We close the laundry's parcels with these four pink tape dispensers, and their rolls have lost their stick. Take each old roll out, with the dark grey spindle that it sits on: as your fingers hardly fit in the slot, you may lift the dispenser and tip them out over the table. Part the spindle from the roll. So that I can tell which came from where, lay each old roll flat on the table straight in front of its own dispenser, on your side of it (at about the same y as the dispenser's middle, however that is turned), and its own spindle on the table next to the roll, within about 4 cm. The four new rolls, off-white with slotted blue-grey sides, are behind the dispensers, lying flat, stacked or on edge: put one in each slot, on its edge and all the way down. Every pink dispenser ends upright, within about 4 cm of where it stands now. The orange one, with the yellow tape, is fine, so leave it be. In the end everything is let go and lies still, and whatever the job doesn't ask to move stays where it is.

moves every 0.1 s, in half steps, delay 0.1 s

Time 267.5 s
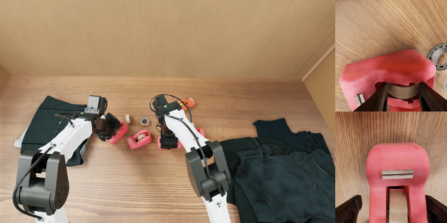C560 R503715335500600499503499400071 L446711346524593529562463569036

L501390534517500498500
L503386530517500498500
L500500500500500500500
L500500500500500500500
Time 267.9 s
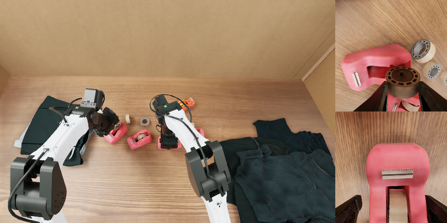C560 R503715335500600499503499400071 L446701348524591533562459567036

L499514493
hold
hold
L500500500
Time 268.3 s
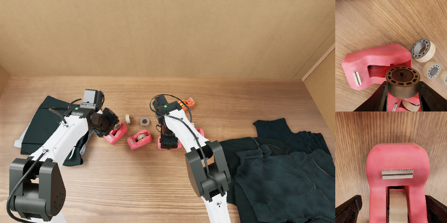C560 R503715335500600499503499400071 L446702347524592532562460567036

hold
hold
hold
hold
hold
